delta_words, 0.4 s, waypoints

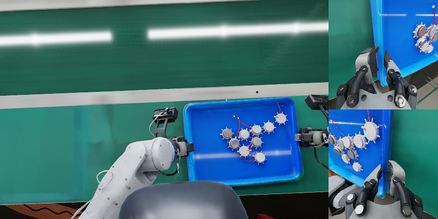R 405 1245 142, -46 88 11, 89 46 7, 10. L 70 1244 116, 44 88 18, 89 -45 6, 9. Camera 1294, 0 98 18, 100 0 0

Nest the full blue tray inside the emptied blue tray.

R left 1 down 3 near 2 tipaway 0 open 19 L down 2 ccw 1 open 18
